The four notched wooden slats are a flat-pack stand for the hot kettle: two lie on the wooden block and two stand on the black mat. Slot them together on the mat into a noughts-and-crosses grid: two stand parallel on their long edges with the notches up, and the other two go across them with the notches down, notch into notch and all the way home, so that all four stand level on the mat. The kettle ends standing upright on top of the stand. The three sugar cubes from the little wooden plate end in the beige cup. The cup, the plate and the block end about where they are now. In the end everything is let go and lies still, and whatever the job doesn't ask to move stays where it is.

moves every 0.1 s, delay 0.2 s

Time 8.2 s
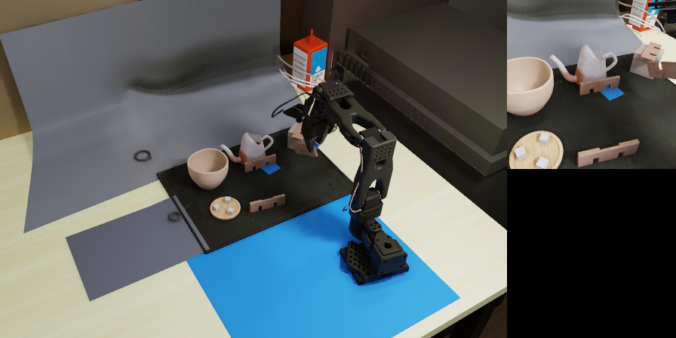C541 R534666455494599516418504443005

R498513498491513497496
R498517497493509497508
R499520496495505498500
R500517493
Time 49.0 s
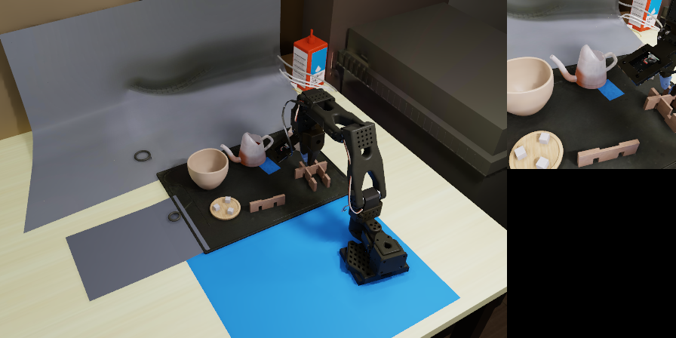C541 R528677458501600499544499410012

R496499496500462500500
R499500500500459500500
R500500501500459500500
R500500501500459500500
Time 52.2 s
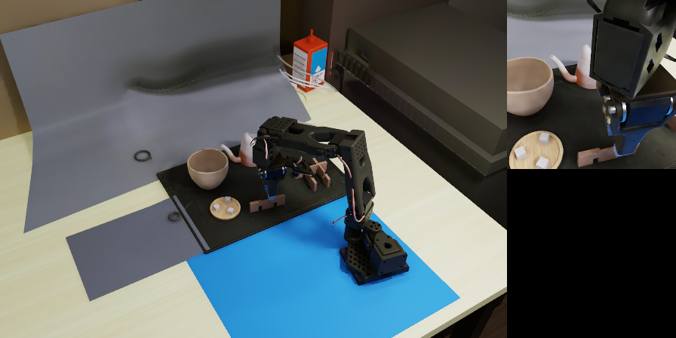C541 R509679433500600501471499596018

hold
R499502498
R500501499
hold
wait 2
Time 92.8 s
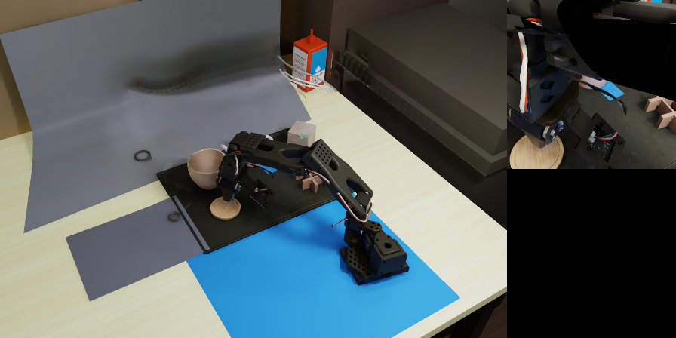C541 R488686436485598509538498593009

R500500500500500500492
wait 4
R502483499501501503492
R504466498502502506492
R501460502505504512492
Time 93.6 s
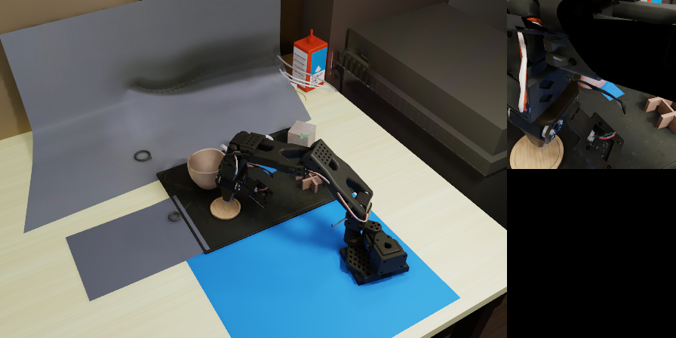C541 R488685436484598509537497593009

R500466504506505514492
R496474510506506515492
R494480515506508515492
R490490519505508514492
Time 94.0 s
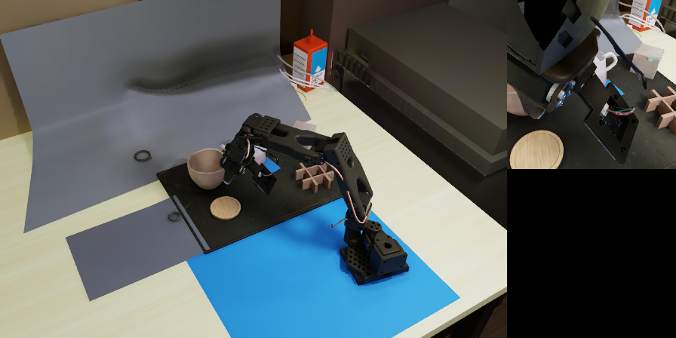C541 R487671436468593517540497591009

R490496522504508511492
R492499519503506509492
R493501516503505507492
R495501514502505506492
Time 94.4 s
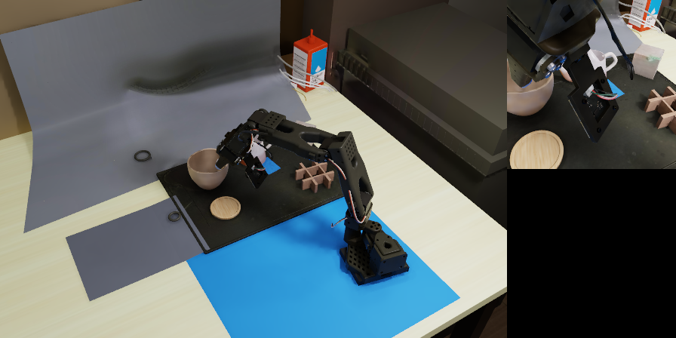C541 R482666442453584527548498588009

R497501512501505505492
R497500511501504504492
R497500510501503503492
R498500511501503504492
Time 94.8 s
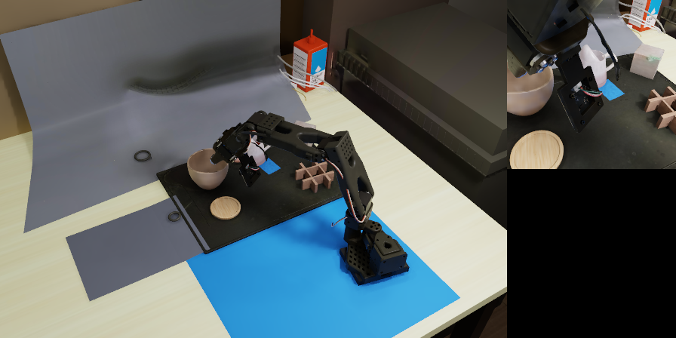C541 R480667446448580531551499586009

R498500511501504504492
R498500509501503503492
R500500506
R501500505
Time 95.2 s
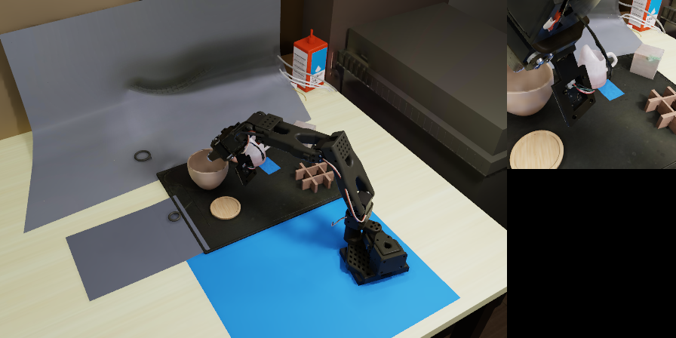C541 R478667449445576534553500585009

R501500505
R502499504
R502499504
R502499504
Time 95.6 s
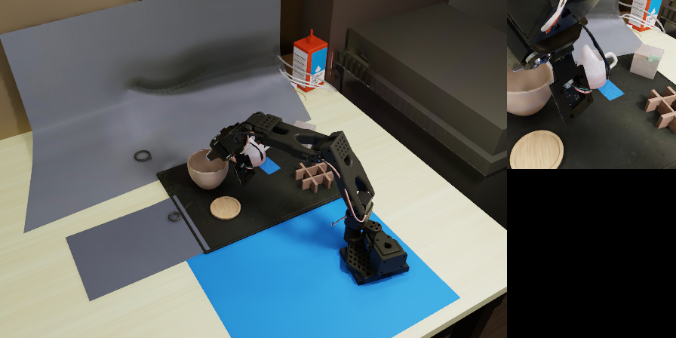C541 R478667449445576535553500585009

R501500503
hold
hold
hold
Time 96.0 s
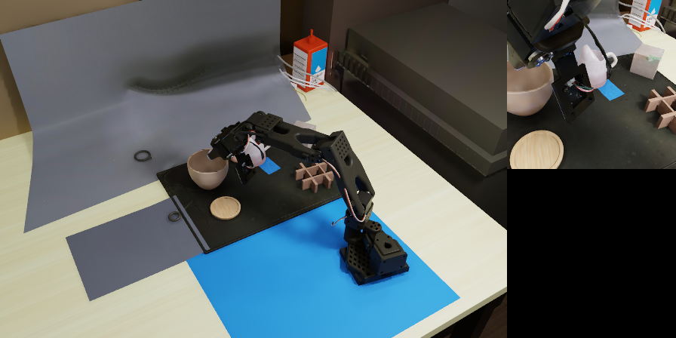C541 R478667450445576535554500584009

hold
R495506501500500501492
R490512502501499502492
R491513501
R492510500
R493508500501499501492
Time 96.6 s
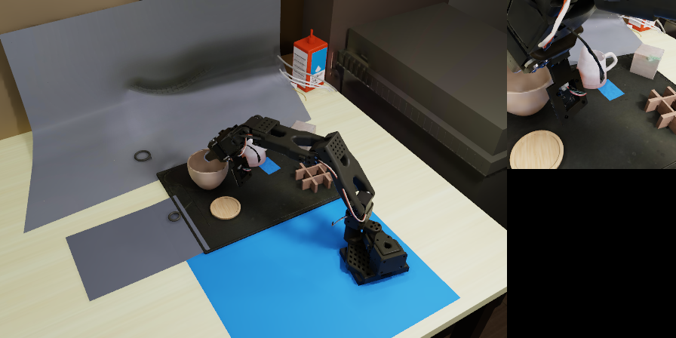C541 R476670451444574536555501584009

R495508499
R495508499
R495508498
R496506499
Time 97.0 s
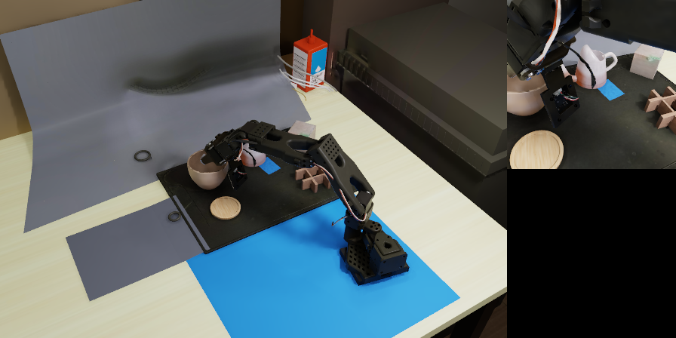C541 R474673453442573537555501584009

R497507499
R498506498
R499503498
R499502497
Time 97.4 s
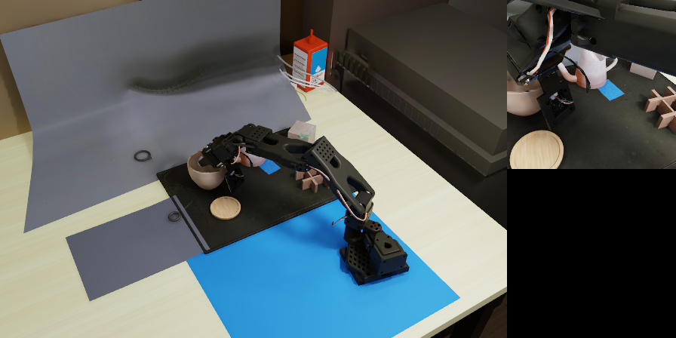C541 R472675454442573537555501584009

R499502497
R499501497
R499501498
R500501498
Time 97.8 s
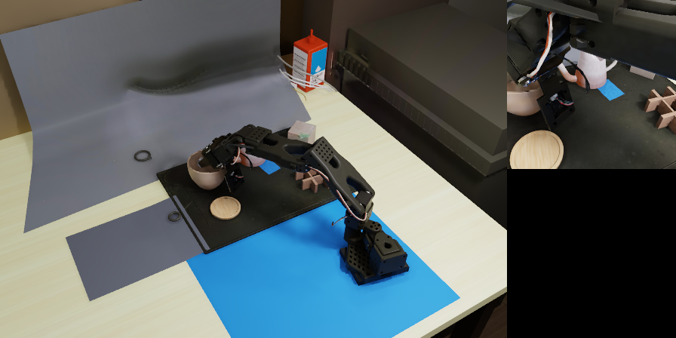C541 R472675454442573537555501584009

hold
R500500499500499499514
R500500499500499499510
R499500499500499500507
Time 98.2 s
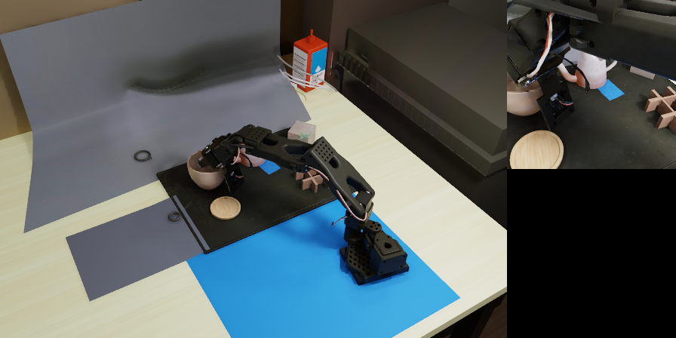C541 R472675454442573537555501584010

hold
hold
hold
hold
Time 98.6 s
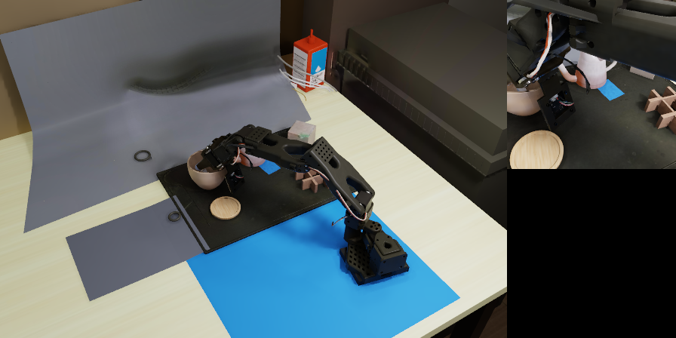C541 R472676454443573537555501584018

hold
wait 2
R509489495499500498500
R517477490498500496500
R519468497502498495505
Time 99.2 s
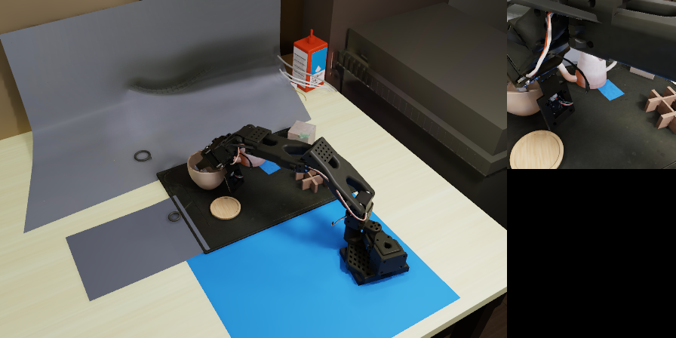C541 R473675453443574536555501584018

R519468506506496494505
R523482518507497494521
R526492527509499494519
R527500527507501493512
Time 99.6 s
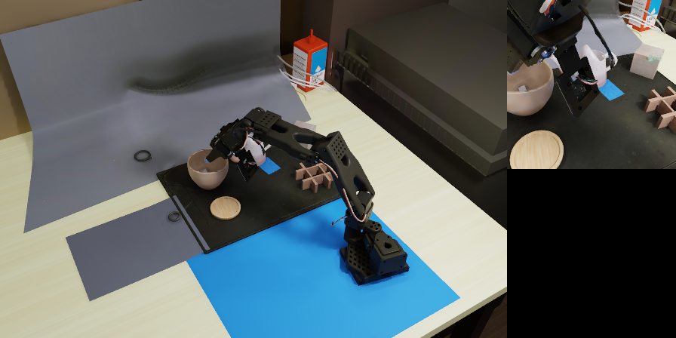C541 R480665451448578535548493587025

R528500526507501493521
R529499528507500493519
R528499527507501493512
R526502526506500492519
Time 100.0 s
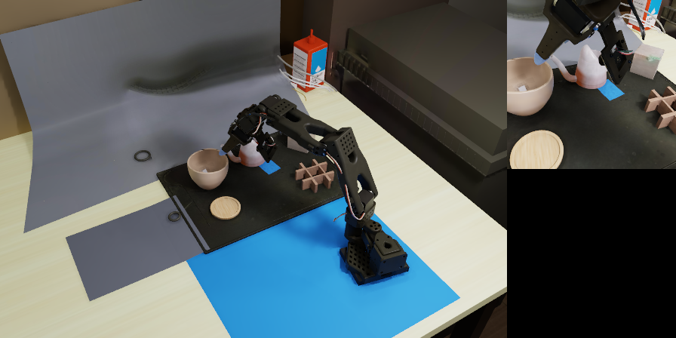C541 R490664461455578542544479587051

R524505523504499492517
R520505520504500494511
R517505515503500495500
R512507510502499495505
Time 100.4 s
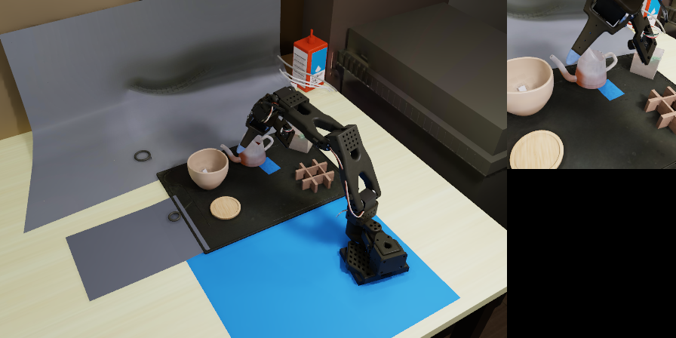C541 R499665470462579548539467586073

R508510506501498496500
R506510505501498497500
R505508505501498497500
R506509504501498497500
